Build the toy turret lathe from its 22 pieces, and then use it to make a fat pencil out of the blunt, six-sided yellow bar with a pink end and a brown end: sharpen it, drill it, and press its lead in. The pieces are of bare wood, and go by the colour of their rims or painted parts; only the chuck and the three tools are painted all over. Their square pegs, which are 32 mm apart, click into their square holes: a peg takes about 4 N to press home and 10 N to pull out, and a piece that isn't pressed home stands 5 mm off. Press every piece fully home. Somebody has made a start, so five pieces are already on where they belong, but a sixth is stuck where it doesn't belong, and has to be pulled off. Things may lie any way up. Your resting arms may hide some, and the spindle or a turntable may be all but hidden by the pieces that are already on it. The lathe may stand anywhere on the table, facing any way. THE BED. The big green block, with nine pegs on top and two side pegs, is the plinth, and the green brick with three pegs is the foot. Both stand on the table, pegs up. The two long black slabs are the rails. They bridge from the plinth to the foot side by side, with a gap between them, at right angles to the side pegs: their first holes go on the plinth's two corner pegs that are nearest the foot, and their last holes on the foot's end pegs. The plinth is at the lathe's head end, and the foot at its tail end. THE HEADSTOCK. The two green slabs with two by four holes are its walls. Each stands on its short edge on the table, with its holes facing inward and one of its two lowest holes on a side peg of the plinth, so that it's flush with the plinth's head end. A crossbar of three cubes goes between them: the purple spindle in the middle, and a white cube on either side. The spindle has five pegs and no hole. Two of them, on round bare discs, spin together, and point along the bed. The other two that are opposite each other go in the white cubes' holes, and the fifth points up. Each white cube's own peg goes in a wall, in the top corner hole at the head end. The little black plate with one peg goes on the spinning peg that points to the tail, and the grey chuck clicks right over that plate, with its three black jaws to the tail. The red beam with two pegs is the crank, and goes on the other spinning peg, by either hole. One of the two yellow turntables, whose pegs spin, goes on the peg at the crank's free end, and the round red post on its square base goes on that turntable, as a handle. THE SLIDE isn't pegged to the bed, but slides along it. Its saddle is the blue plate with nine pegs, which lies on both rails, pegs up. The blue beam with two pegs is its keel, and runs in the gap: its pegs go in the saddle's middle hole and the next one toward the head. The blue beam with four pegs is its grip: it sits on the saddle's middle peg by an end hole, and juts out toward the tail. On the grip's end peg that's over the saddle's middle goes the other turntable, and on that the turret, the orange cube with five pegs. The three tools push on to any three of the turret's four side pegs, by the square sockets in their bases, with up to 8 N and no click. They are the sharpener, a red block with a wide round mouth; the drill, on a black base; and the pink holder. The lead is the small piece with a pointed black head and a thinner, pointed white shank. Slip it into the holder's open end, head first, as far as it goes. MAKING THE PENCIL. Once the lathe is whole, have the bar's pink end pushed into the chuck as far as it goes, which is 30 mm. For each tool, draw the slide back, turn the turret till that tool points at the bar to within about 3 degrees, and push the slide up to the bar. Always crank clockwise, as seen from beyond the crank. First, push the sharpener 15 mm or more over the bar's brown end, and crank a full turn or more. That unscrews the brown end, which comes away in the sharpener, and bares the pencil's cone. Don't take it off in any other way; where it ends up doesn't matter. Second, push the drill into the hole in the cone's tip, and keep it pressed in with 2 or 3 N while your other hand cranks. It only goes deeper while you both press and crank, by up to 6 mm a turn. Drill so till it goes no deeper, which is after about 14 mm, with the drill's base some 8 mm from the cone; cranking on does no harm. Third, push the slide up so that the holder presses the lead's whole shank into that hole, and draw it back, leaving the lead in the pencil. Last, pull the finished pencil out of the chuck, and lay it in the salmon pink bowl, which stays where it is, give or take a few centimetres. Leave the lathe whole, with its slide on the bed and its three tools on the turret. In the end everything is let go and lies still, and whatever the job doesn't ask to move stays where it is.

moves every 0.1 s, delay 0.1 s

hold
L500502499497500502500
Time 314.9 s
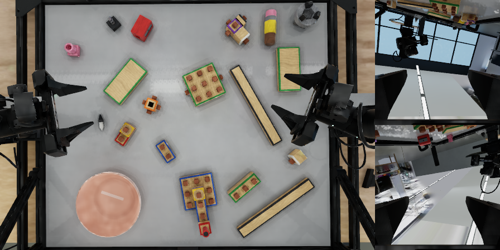C589 R545635274409515540458476413080 L439632263596517524473520594080

L500505498494499504500
L501508497491499506500
L501511496488498508500
L500513496486497510500
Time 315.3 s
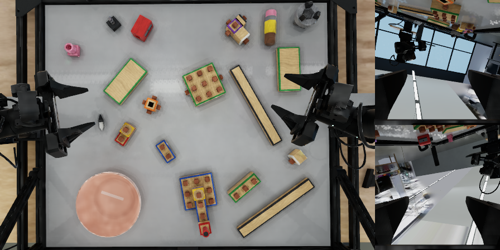C589 R545635274409515540458476413080 L440635262594526523470528591080

L500514494484496511500
L499516494484494512500
L499517493483493514500
L498519493483491516500
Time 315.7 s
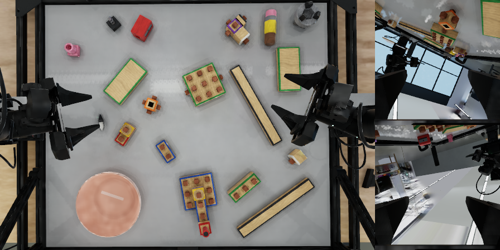C589 R545635274409515540458476413080 L440641260586546521458542580080

L498519493484489516500
L497519493485487517500
L496519493486486517500
L495520493487484518500
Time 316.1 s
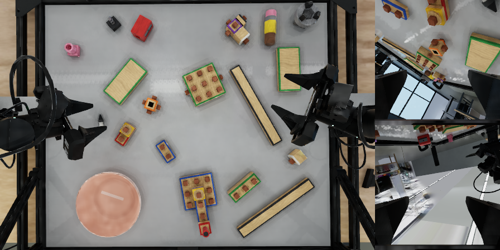C589 R545635274409515540458476413080 L439649257569569520436546561080

L495520493489483518500
L495519493492483517500
L495517494495482516500
L494517494497481516500
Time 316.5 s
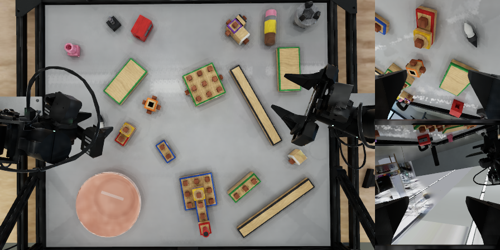C589 R545635274409515540458476413080 L438657255544586524414534538080

L493517494500481515500
L494516495502482513500
L494514496504483512500
L494513496505484510500
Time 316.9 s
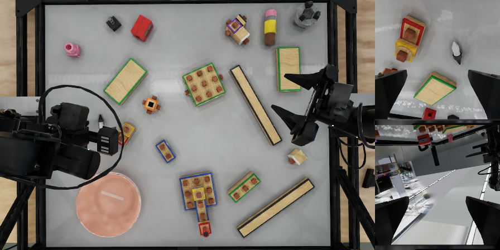C589 R545635274409515540458476413080 L435663252520592533402516515080

L494513497506485509500
L495511497507486508500
L495510498507488507500
L496509498507490505500
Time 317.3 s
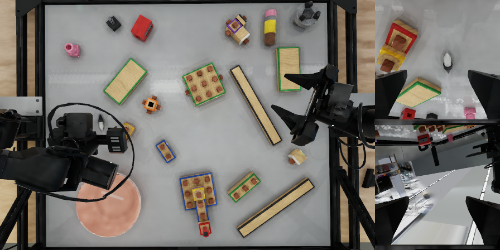C589 R545635274409515540458476413080 L434669250501590544400504495080

L497508499507492503500
L498505499506493502500
L498504499504495502500
L499503499502497501500
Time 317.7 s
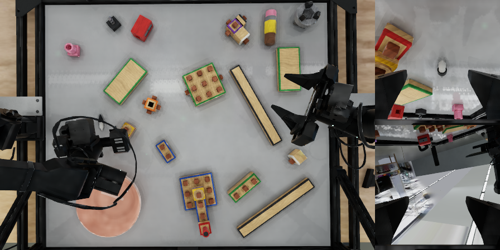C589 R545635274409515540458476413080 L433671250495587550401502487080

hold
hold
hold
hold
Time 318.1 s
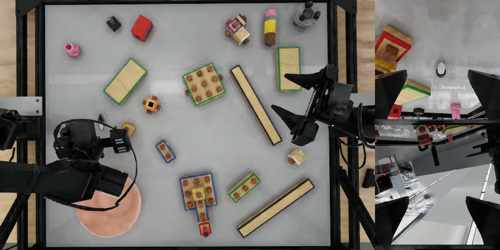C589 R545635274409515540458476413080 L433671250494586550401501486080

hold
L499502501500501500460
L499504502500501501460
L499505502500501501462
L499504502500502500481
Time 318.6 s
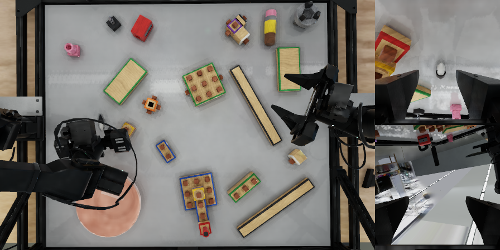C589 R545635274409515540458476413080 L433672250494586550401501487037

L499504502500501500492
L499505503
L500504503
L499504502
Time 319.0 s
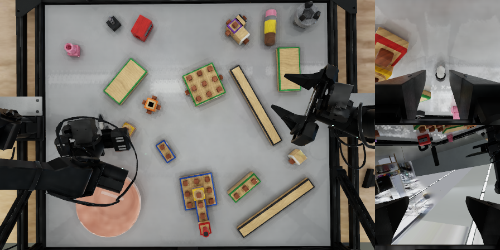C589 R545635274409515540458476413080 L432674251495586550401501488029

L499504502
L500505503
L500505503
L499504502
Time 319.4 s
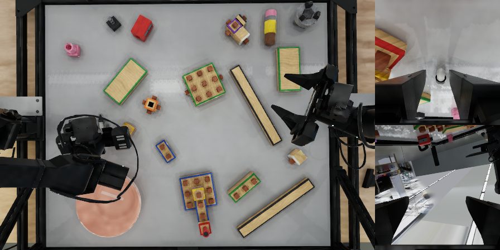C589 R545635274409515540458476413080 L432675252495586550401501488029

L499502501
hold
L500500501500500500471
L500500501500500500471
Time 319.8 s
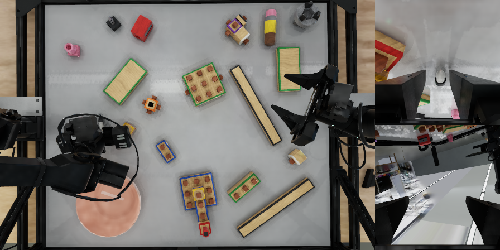C589 R545635274409515540458476413080 L432676252494586550401501488017

L500500500500500500484
L500500500500501500490
L500500500500500500490
L500500500500500500490
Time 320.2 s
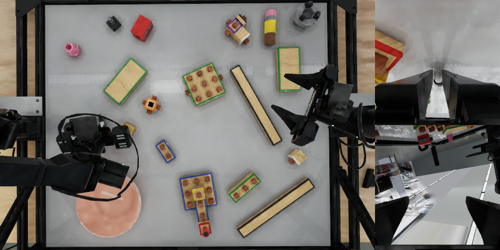C589 R545635274409515540458476413080 L432676252495586551401501489011

hold
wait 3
L500488500
L500476500
L502473506501507505490
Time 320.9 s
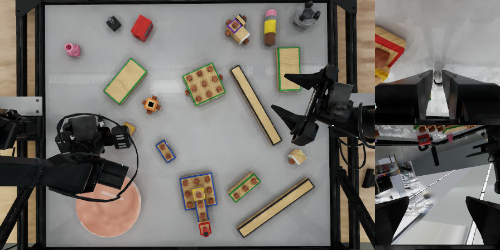C589 R545635274409515540458476413080 L432671252495586551401500489011

L503477512502513510490
L503480516503516513490
L503481516503516512490
L502481516502516513490
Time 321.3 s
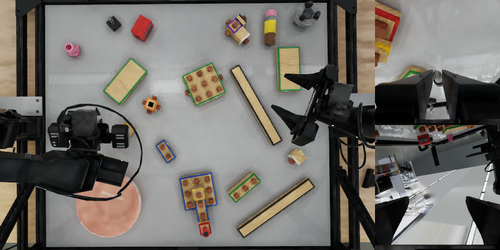C589 R545635274409515540458476413080 L433663258492583555401485507011

L502481517502516513490
L501482517501515514490
L500482517501515514490
L499482516501514514490
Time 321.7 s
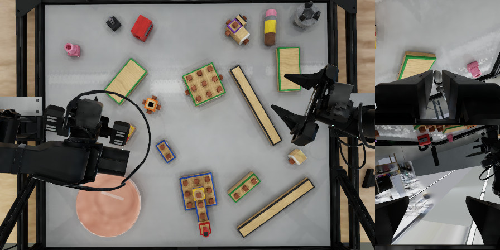C589 R545635274409515540458476413080 L434656264488581558410466528011

L499482516501514514490
L498483516501514514490
L497484517500514515490
L497485517500514516490
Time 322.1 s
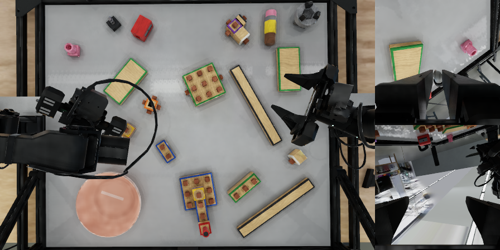C589 R545635274409515540458476413080 L433649271483577561425450543011

L497486516499514516490
L496488516499514515490
L496489516499513515490
L496491515499512515490
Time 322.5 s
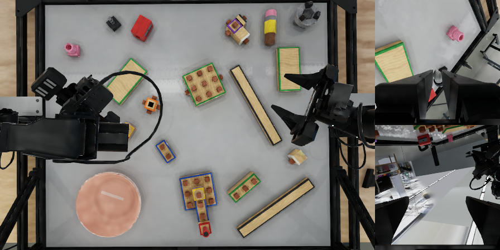C589 R545635274409515540458476413080 L432645277479574564448436557011

L496493513499511514490
L497496509499508510490
L497496510499508511490
L496496512498509513490
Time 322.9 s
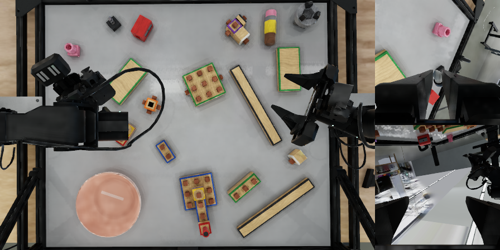C589 R545635274409515540458476413080 L430643281475571565465430563011

L497497510498507511490
L497498510498508511490
L496499512498509513490
L496499509498507510490
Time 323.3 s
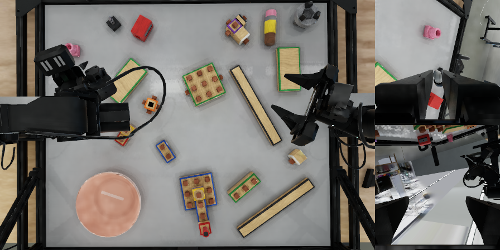C589 R545635274409515540458476413080 L429642286470569566487428569011

L496500508498507511490
L495501511497509514490
L496501509498507510490
L497502509498507510490
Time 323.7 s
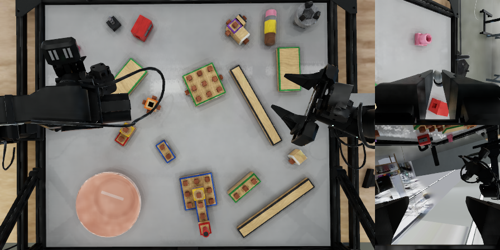C589 R545635274409515540458476413080 L427643289467566567505430572011

L496503511497508513490
L496503509497506511490
L495504508497506510490
L495505510496507512490
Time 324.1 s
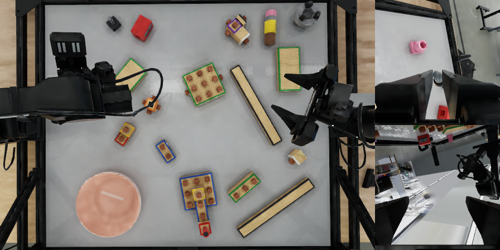C589 R545635274409515540458476413080 L425644292463564567519434573011

L496504508497506511490
L496505507497506511490
L494506509496507512490
L494506509496506511490
